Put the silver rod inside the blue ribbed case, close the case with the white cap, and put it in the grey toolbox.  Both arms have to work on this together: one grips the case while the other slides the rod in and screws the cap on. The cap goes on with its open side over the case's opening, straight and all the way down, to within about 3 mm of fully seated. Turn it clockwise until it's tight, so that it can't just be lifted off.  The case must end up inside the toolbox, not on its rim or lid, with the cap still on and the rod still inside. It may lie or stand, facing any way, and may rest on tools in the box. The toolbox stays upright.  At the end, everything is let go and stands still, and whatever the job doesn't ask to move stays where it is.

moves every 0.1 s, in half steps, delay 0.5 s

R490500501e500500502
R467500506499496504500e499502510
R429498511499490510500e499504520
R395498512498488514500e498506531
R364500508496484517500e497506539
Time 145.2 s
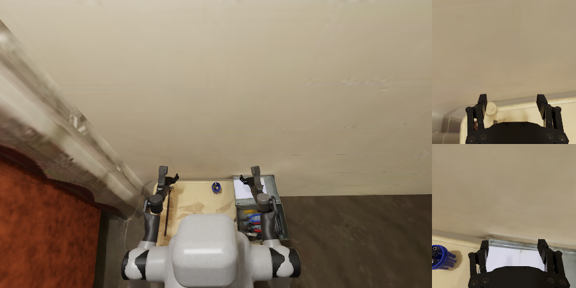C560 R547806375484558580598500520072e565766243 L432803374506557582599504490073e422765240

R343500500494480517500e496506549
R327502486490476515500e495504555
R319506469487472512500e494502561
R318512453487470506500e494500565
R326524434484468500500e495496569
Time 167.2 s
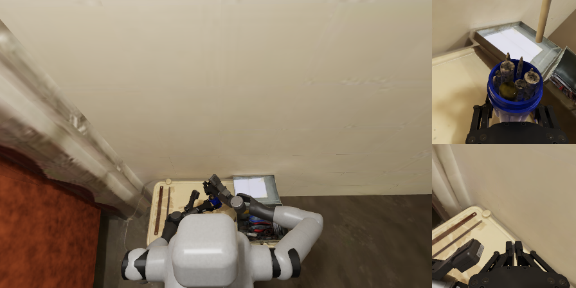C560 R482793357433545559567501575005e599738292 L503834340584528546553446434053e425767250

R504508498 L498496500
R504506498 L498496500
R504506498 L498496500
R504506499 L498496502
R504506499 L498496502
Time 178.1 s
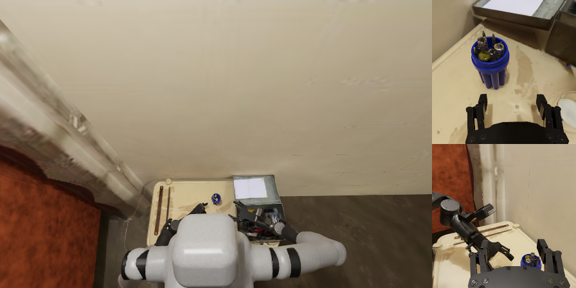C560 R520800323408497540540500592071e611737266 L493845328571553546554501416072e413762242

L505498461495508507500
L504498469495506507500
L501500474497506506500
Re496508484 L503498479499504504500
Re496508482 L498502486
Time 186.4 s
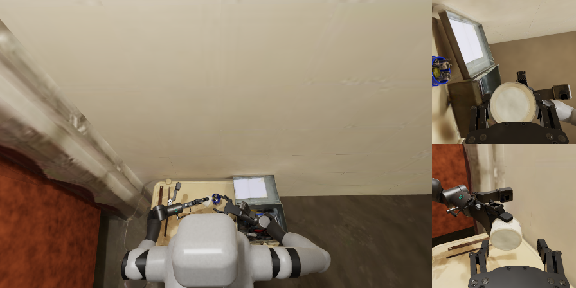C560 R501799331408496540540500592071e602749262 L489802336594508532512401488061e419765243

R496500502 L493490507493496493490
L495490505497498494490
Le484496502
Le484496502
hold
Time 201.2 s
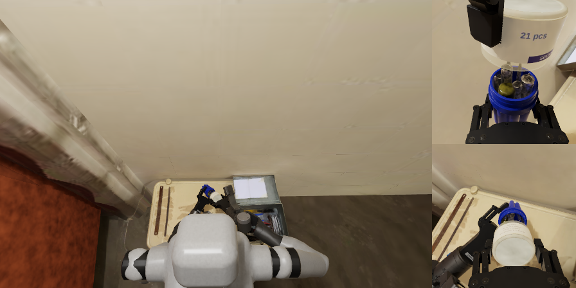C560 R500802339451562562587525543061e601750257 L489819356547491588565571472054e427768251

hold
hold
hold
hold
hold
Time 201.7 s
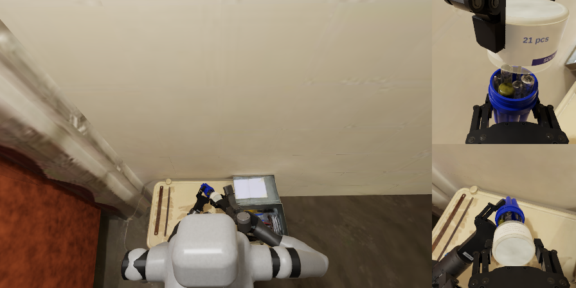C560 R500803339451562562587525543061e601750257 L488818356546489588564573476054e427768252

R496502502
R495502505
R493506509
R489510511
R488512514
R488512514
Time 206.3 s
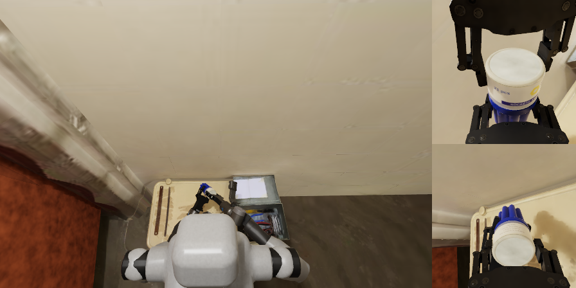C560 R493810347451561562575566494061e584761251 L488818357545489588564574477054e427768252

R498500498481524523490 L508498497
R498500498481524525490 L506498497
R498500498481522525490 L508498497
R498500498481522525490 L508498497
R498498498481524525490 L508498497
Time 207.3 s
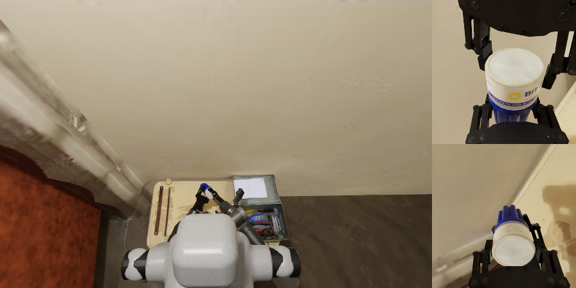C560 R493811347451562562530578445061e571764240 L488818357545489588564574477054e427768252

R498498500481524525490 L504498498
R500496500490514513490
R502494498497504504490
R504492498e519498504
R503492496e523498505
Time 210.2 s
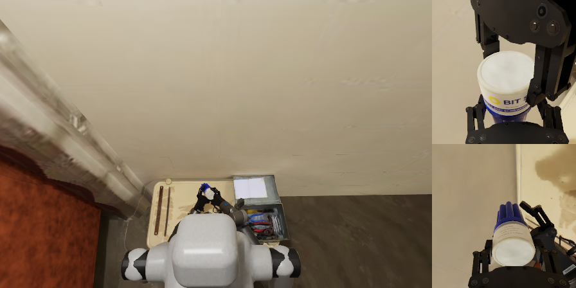C560 R493809346450562561492567426061e564764234 L490817356547488588564573476072e427768251

L469510446
R508498499502498498490 L458512439494500499500
R516498496501492496490 L452508442489500495500
R516500496501492496490e529496506 L461504461492498497500
R531496494505484491490 L453494478483498492500
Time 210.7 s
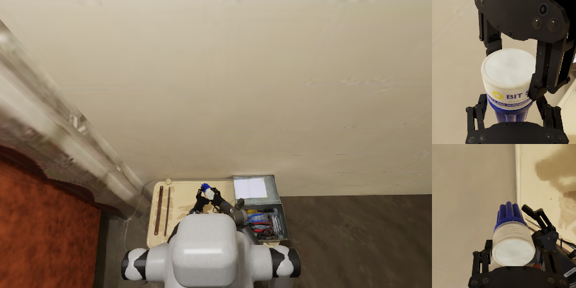C560 R493810346450562561492567426061e565764234 L486817352546488588564573477072e424767248

R545488488507474489490 L438484488474498485500
R540492495505484491490 L452486490485498492500
R544490494505482489490 L461486493485500492500
R550488483506470487490 L451486496474498487500
R569488487508468483490 L451484498481498492500
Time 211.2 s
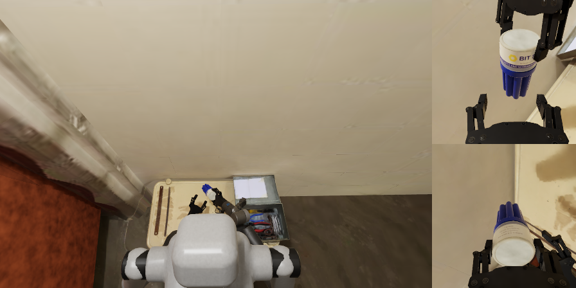C560 R496809344448562558500568427061e570763235 L477818342545494589568568470072e416763239

R569488487508466483490 L473488495489500495500
R569486487508466483490 L488498498494500499500
R569488487508468483490 L494502499
R567490485508468483490
R566490483508466483490 L496502499
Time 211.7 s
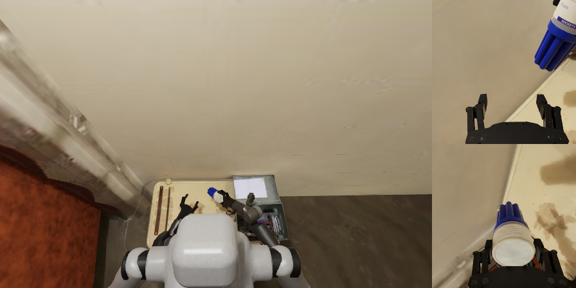C560 R510807340441566546528570434061e587756238 L464814341543507590575553460072e406757231

R568492483508466483490 L496502499
R570496483508468483490
R570498481508468483490e537458507
R570500479508468483490e531460504
R570502479506468485490
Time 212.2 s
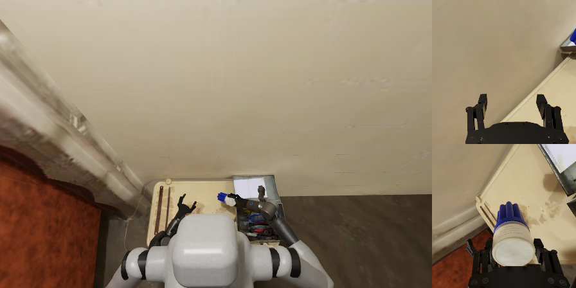C560 R526804334438572531556568453061e603745243 L463813341543508590575552459072e404755230

R570504477506468483490
R571504475506470483490
R569502475506468485490e536434515
R562508478506468481490e536434526
R553514477505468479490
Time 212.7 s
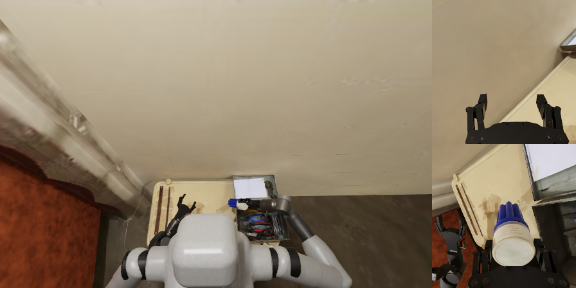C560 R542803328442579517577561480061e614733246 L463814341543508590575552459072e404755230

R522522485503472477490
R506530497503476473490e501506540
R482534504505474473490e492526547
R476538505504474471490
R467538506503476475490
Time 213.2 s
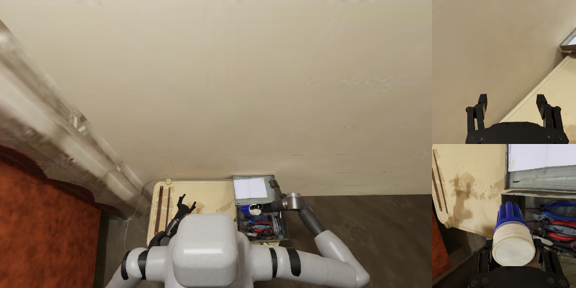C560 R556805322450587506587549506061e619724250 L463814341543508590575552459072e404755230

R471532506503480477490e476538548
R481524507502486484490e490512544
R489520506502488486490
R491520505502490486490
R490516501501492490490
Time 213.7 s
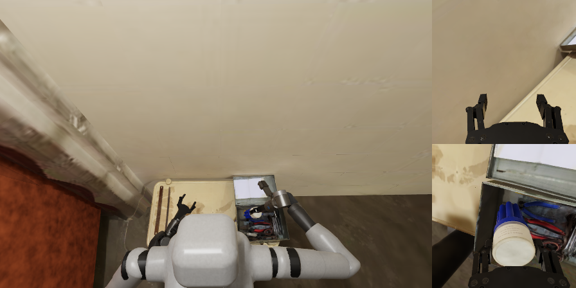C560 R553815321476597500593523529061e616731259 L463814341543508590575552459072e404755230

R492514501501494492490e498492534
R496514502501494490490e503484540
R504508503499496492490
R501508506501496494490
R497512504501494492490
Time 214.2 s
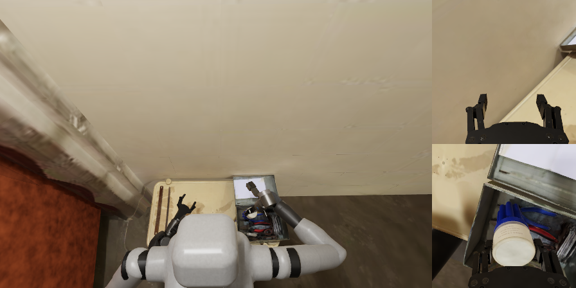C560 R549820322487599500591512539061e612736267 L463814341543508590575552459072e404755230

R496510501501496494490e498490531
R500506502e505482524
R511502505
R504500503
R504500503
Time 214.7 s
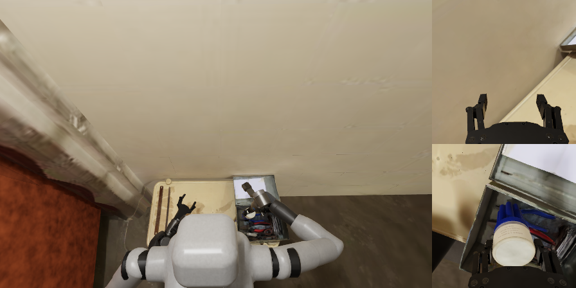C560 R548822322493600499590506543061e611735272 L463814341543508590575552459072e404755230

R506500503
R506500503
R506502503
R504502503
R504500503
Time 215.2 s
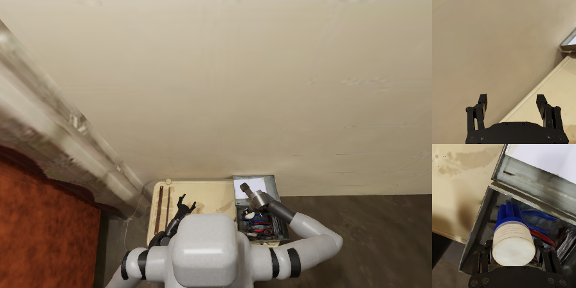C560 R548823322494600500590506544061e611735275 L463814341543508590575552459072e404755230

R504500503
R504500503
R504502503
R504502503
R502504504498500496490
R499506506495500495490
R492512513493500491490
R486516516490500485490e470504564
R480518519490500483490e464498577
R489518522492498483490
R494514517494498489490
R496512513495500493490e479488543
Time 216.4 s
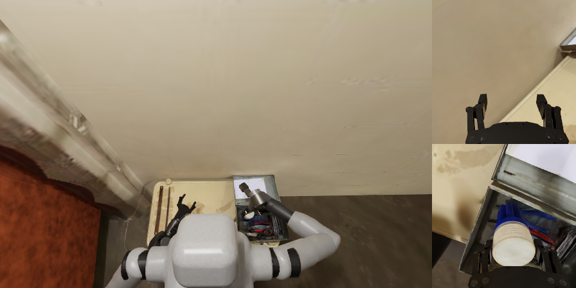C560 R546824323499600495590504544061e607736280 L463814341543508590575552459072e404755230

R497512510495500493490e482480545
R500512512497500492490
R501510508497500494490
R503512506e491484525
R505514505e493478527
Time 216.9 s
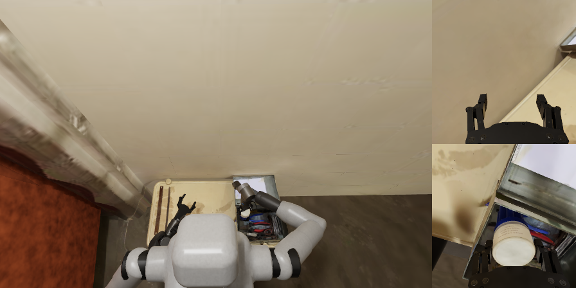C560 R542828325507599488589499545061e600737292 L463814341543508590575552459072e404755230

R509510507
R507506505
R504506503
R504504503e498482518
R506504501e498480518
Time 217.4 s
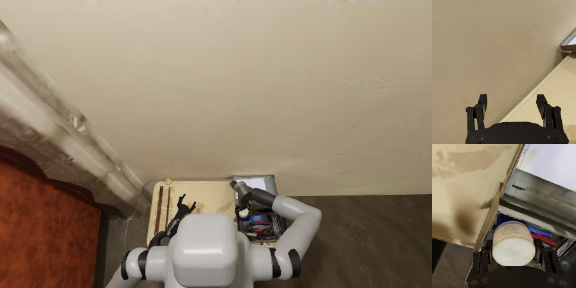C560 R541831326510598485589497545061e597734299 L463814341543508590575552459072e404755230

R508502501
R508502501
R506504499
R506504499
R506502501
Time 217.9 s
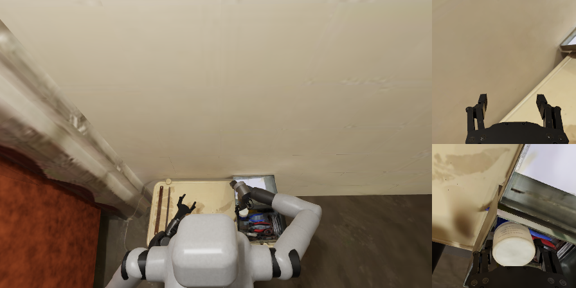C560 R540831327510598486589497545061e597732301 L463814341543508590575552459072e404755230

R506502501
R506502501
R506502499
R506502499
R506502501
R506502501
R506502501500502498514
R506502501500502498512
R506502501500500498510
R504502501
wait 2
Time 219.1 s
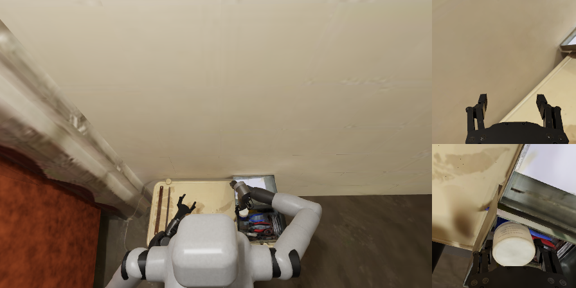C560 R541831327511598485589497545065e596731302 L463814341543508590575552459072e404755230

hold
hold
hold
R502496502
R501490504
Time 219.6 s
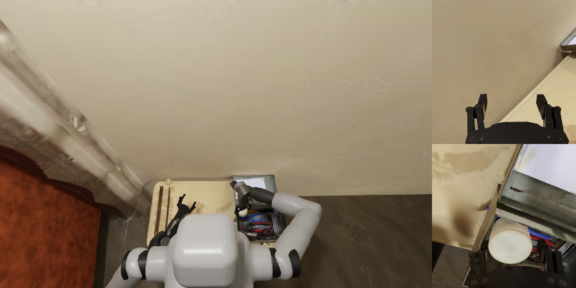C560 R541832326511598485589497545071e596730303 L463814341543508590575552459072e404755230

R499474506
R495462509e505454526
R495452511505498505500e517442522
R500446512509496509500
R503456506512494519500
R499466504516492526500
R504472499516492528500e557470444
R502474498516492528500e555468442
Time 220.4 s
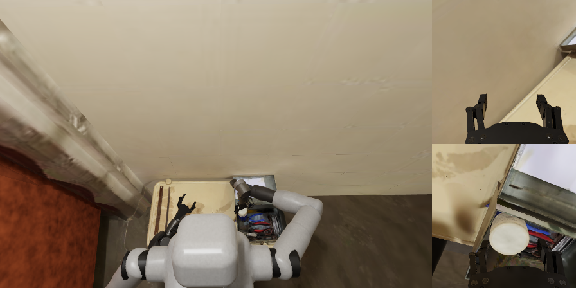C560 R540825328510599486589497545071e599725303 L463814341543508590575552459072e404755230

R506474499518492528500
R504474499518490530500
R504476498516492526500
R504476498513494524500
R502484498509494519500
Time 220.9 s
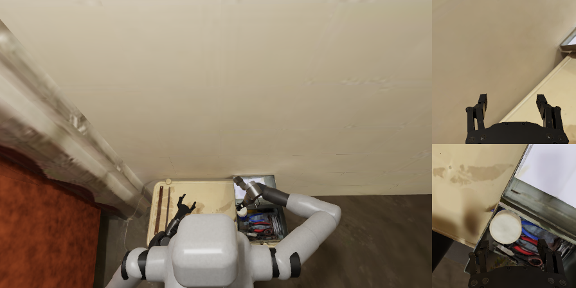C560 R542816330490599501585508552071e611717294 L463814341543508590575552459072e404755230

R503492496505498509500
R499496496
R497498494
R496498497
R496498497
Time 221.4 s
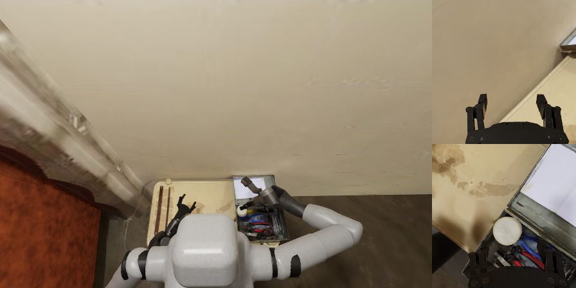C560 R543810331467593513577519560071e619710281 L463814341543508590575552459072e404755230

R496498497
R498500498
hold
hold
hold
hold
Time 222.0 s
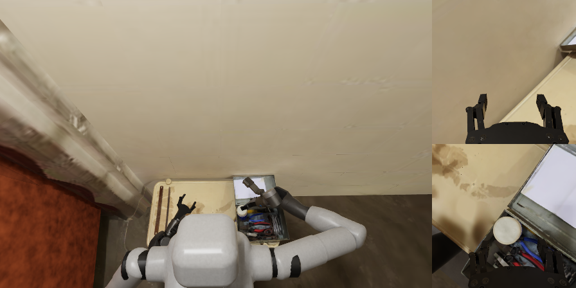C560 R543810331466593514577519561071e620709279 L463814341543508590575552459072e404755230

hold
hold
hold
hold
hold
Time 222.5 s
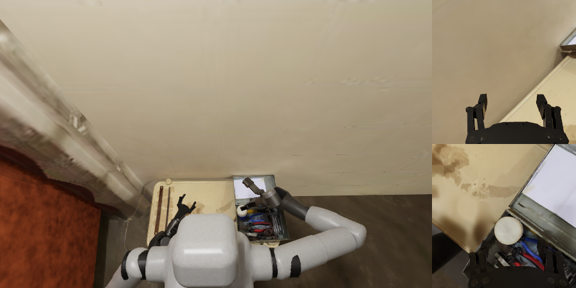C560 R542810331466593514577520561071e620709279 L463814341543508590575552459072e404755230

hold
hold
hold
hold
hold
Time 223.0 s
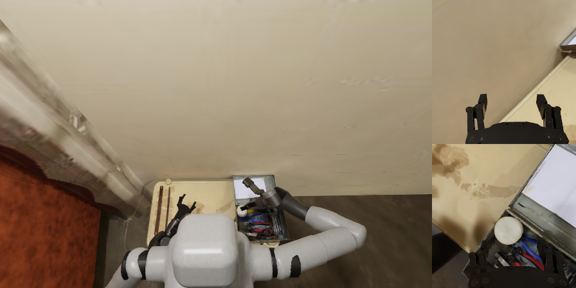C560 R543810331466593514577520561071e620709279 L463814341543508590575552459072e404755230

done
